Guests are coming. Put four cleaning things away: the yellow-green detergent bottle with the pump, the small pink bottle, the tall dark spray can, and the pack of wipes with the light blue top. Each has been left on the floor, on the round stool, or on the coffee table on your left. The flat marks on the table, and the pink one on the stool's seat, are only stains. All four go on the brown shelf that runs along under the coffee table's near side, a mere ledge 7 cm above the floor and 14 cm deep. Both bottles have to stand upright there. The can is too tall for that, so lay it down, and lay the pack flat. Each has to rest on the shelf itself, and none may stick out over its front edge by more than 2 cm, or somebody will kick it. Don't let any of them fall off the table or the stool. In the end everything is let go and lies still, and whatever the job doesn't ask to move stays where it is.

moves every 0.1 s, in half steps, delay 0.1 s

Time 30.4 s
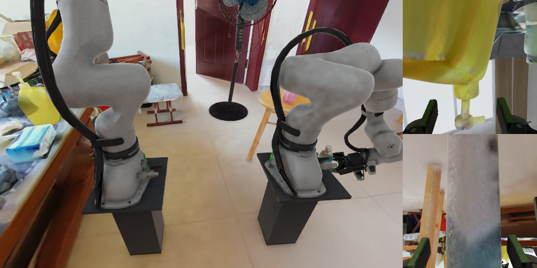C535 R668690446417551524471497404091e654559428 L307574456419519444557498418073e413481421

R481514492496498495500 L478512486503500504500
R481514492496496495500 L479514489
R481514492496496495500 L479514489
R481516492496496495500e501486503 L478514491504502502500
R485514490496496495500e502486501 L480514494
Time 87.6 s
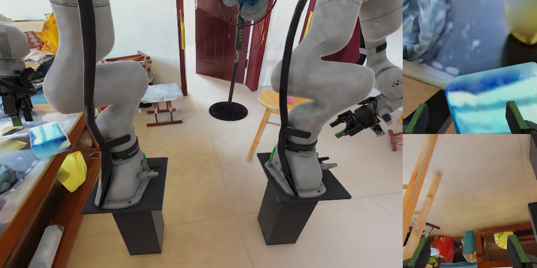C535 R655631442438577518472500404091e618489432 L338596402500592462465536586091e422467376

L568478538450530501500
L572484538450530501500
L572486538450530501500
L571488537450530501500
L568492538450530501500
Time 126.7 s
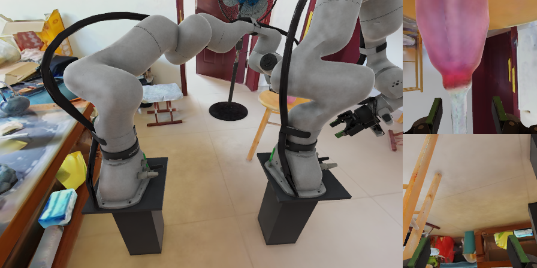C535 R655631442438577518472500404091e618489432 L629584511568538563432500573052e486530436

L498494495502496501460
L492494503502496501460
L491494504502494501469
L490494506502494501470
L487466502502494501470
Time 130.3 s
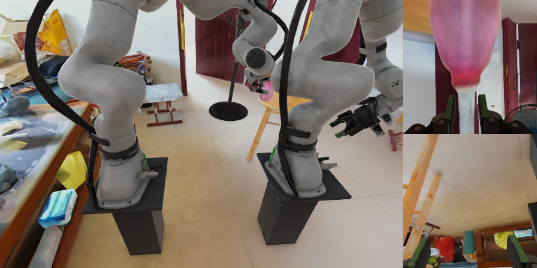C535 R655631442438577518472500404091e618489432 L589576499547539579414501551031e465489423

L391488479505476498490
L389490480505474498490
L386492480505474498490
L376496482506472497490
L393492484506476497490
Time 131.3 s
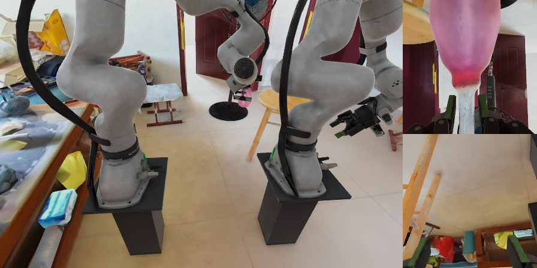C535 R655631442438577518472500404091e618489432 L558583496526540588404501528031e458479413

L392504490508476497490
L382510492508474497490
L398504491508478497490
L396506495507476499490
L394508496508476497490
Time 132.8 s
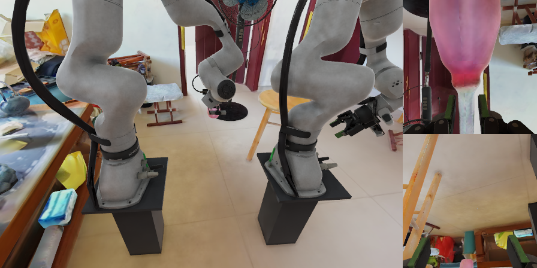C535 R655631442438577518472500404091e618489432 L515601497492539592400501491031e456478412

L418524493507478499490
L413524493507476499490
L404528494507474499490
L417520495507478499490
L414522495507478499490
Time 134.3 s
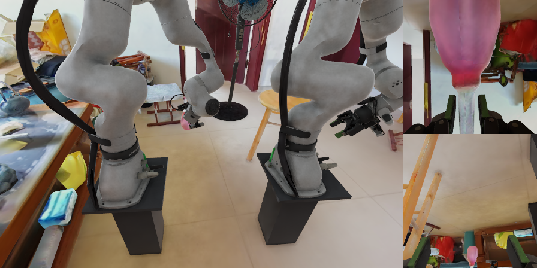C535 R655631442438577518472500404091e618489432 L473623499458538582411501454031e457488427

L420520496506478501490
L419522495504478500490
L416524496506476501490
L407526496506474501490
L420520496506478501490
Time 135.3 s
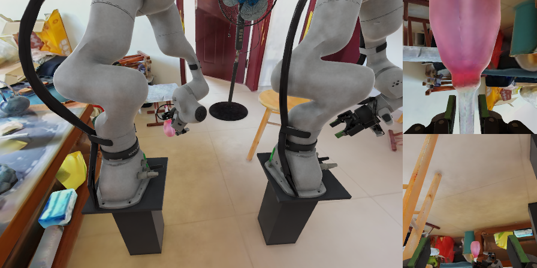C535 R655631442438577518472500404091e618489432 L444636499439538570425502434031e453496437

L421524492504478500490
L413528490503474499490
L424524489503478499490
L420528489503478499490
L418530488503476499490
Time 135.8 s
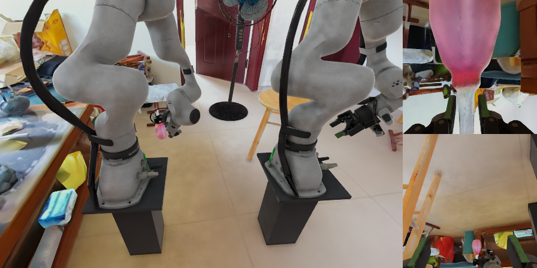C535 R655631442438577518472500404091e618489432 L432641499432537564432502426031e451501441

L412532487503474499490
L428526487501478498490
L423528487502478496490
L420528485504478497490
L411532485504476497490
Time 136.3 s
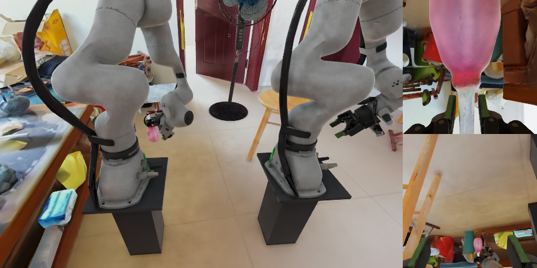C535 R655631442438577518472500404091e618489432 L417647499424537554442502418031e446506446

L427526484503478499490
L425528483501478498490
L423528484501476498490
L415532482503474499490
L428524482503478499490
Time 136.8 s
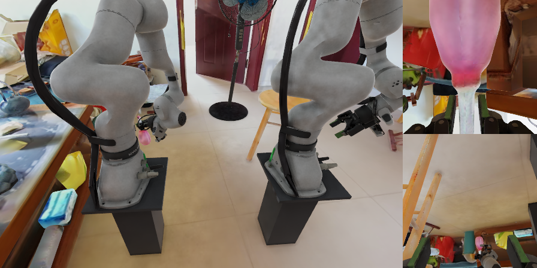C535 R655631442438577518472500404091e618489432 L402653498418537545453503412031e441511450

L424528480503478499490
L421530479501476498490
L414532479502474496490
L429526480503478499490e474524511
L425526479503476499490e471526512
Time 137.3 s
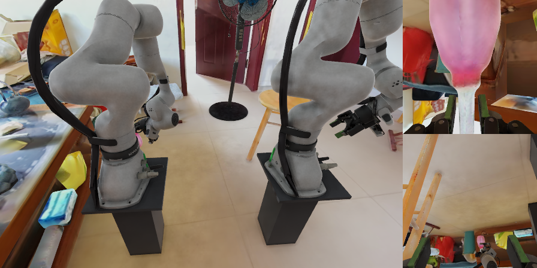C535 R655631442438577518472500404091e618489432 L389658497414537536463503407031e436516453

L424528478503476499490
L417532477503474499490
L430526479501478498490
L424528476501476498490
L422530477501476498490
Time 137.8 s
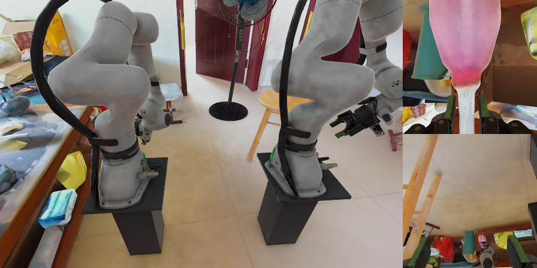C535 R655631442438577518472500404091e618489432 L375663496411537526474504404031e430522455

L417532477501474498490
L430528479500478500490
L437526478498480499490
L446524478497482501490
L454520480496484500490
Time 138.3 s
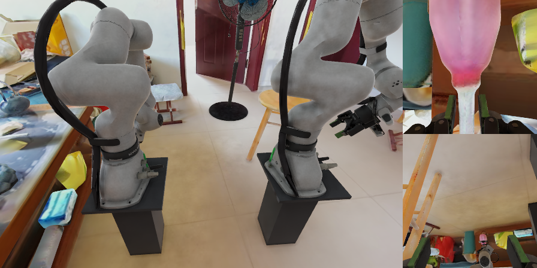C535 R655631442438577518472500404091e618489432 L361668494408537515486506401031e423527456

L460518481496486500490
L466516482496488498490
L472512481496488498490
L475510480496490498490
L477508479496490500490
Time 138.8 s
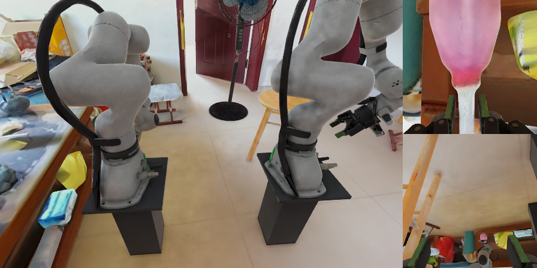C535 R655631442438577518472500404091e618489432 L355671494408538510492506401031e420531456

L479508480497490501490
L479508480497490501490
L483506480496492500490
L488504480496492500490
L492502480496494500490
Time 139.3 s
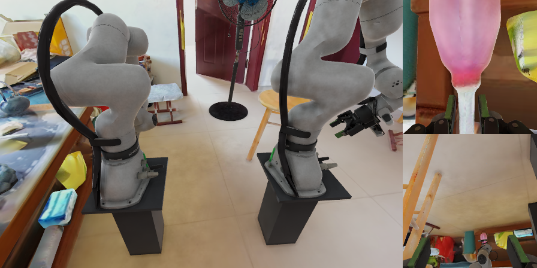C535 R655631442438577518472500404091e618489432 L352672494408537508494506400031e418532457

L495502479496494500490
L497502480496494500490
L498500478496494498490
L497500480496494498490
L497500480496496500490
L495498479496496500490e500496500
L496498478496496500490
L495498479497496501490
L499496481
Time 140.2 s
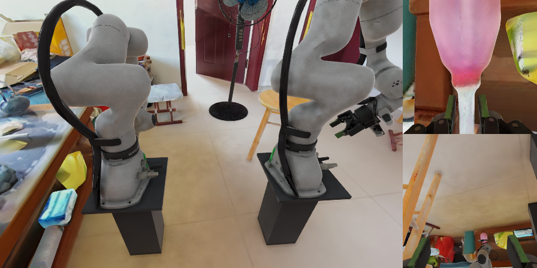C535 R655631442438577518472500404091e618489432 L351672494408538507494506400031e418533457

L501496480
L501496480
L501496480
L472500476
L442502474
L439502474
L424506476
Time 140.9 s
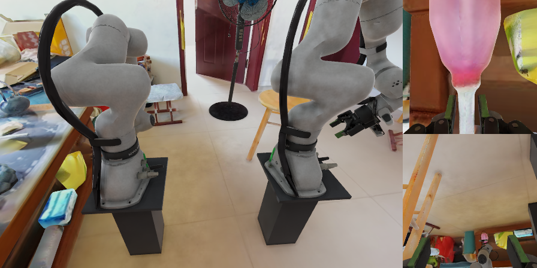C535 R655631442438577518472500404091e618489432 L346672491407537506496505400031e417533456

L417508481
L431510484
L423512482
L419512482
L432512487
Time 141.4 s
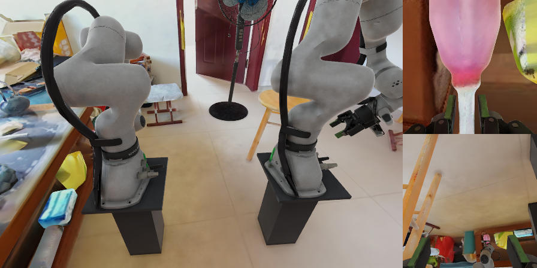C535 R655631442438577518472500404091e618489432 L333672489407537505496504400031e412535456

L426512486
L426514486
L432514487
L438518485
L447522488
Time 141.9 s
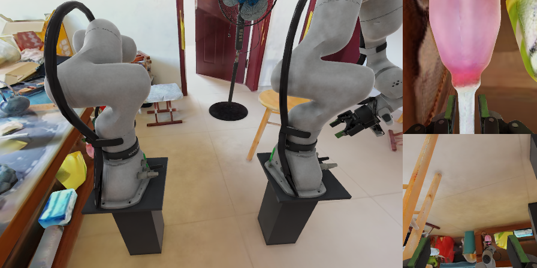C535 R655631442438577518472500404091e618489432 L319673487407537505497505400031e406538454

L457524491
L465524493
L472520492
L480522494
L485522494
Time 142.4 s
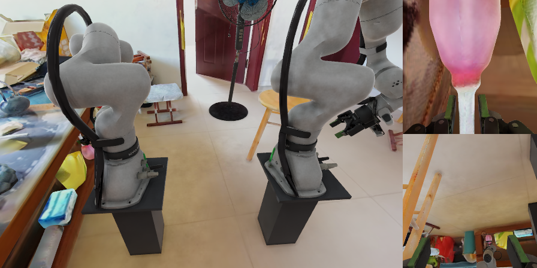C535 R655631442438577518472500404091e618489432 L313676487407537505497505400031e402541453

L487524495
L488526496
L489526494
L490520493
L490516493
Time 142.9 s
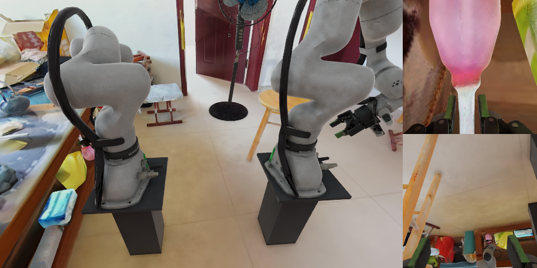C535 R655631442438577518472500404091e618489432 L312679487407537505496505400031e402544453

L491510491
L493510492
L494510490
L495510488
L495510488
L495510488
L498506495497500496524
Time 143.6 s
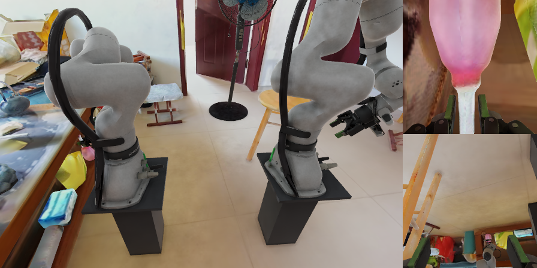C535 R655631442438577518472500404091e618489432 L312679488407537506496505400031e401545453

L500500500497500496524
L500500500497498496524
L503502499499498497515
L534502495499498497505
L565502492
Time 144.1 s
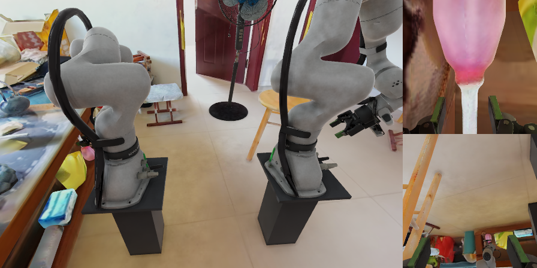C535 R655631442438577518472500404091e618489432 L312678489407536506495505400055e402545453

L566502490
L582494487
L593484483
L578480480500494500500
L585474472500488500500
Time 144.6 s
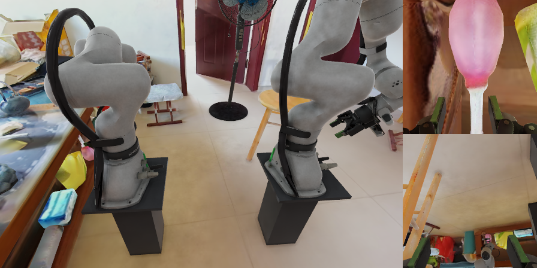C535 R655631442438577518472500404091e618489432 L324681491408538507494504400055e406544455

L589468464501484498500
L584468461499482497500
L590462455497478496500
L593458448497472496500
L593456445496470495500
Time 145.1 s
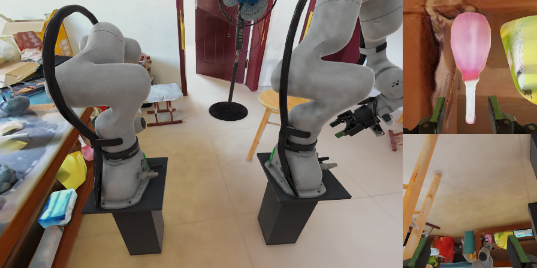C535 R655631442438577518472500404091e618489432 L336679489408540500503505400055e410540456

L595454444496468495500
L597452440494468494500
L594452441493468496500
L594452441493468496500
L594452441493470496500
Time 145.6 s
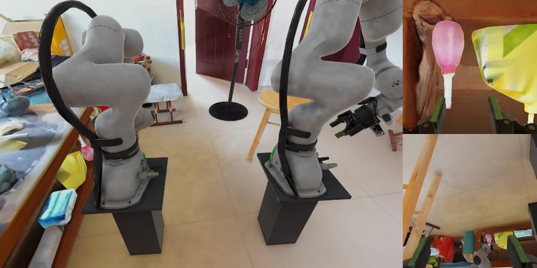C535 R655631442438577518472500404091e618489432 L353675483412544482522505403055e414534456

L589454443493472496500
L568460452495478497500
L557460456495482497500
L549462458494484499500e517464493
L547464459494484499500e516466495
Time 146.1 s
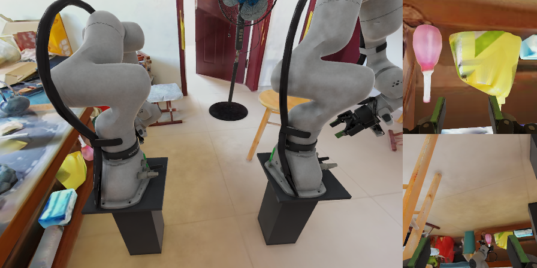C535 R655631442438577518472500404091e618489432 L365672478417547470536503407055e416529455

L545464463494486499500
L540466467493488501500
L535466469495490502500
L530468468495490502500
L529468470495492502500
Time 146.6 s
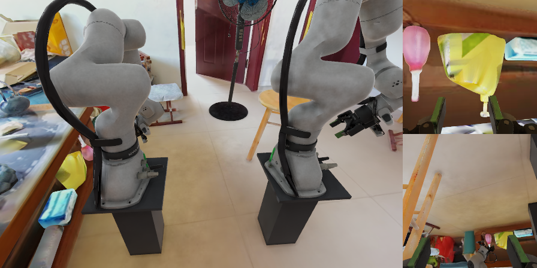C535 R655631442438577518472500404091e618489432 L371671475421548463543502410055e417527455

L529468470495492502500
L528468469495492502500
L523470474495494502500
L518470475495496502500
L513472475495496502500
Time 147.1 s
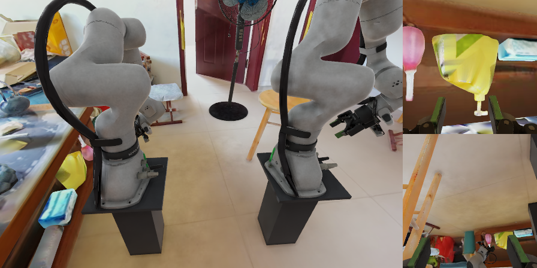C535 R655631442438577518472500404091e618489432 L374670474422549461545501411055e418527455

L513472475494496503500
L512472477494496503500
L512474477495498502500
L511474479495498502500
L511474479
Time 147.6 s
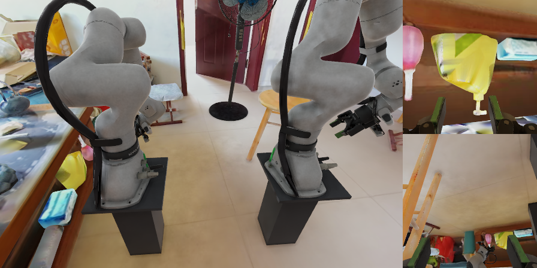C535 R655631442438577518472500404091e618489432 L374670474422549460546501411055e418526455

L511474479
L511474479
L511474479
L510476481
L507482488
L504490493
L500496496
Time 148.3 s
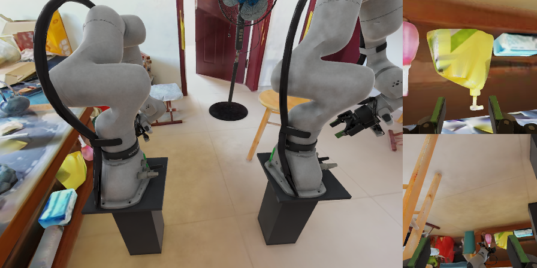C535 R655631442438577518472500404091e618489432 L375667471422547459546500411055e418524455

hold
hold
hold
hold
hold
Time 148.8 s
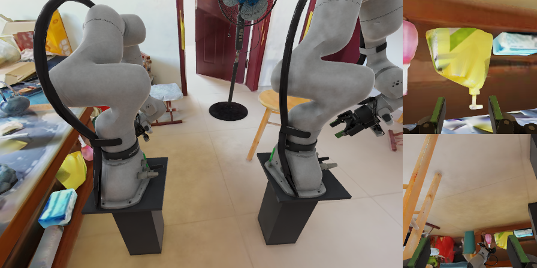C535 R655631442438577518472500404091e618489432 L375666471422547459546500411055e418524454

done
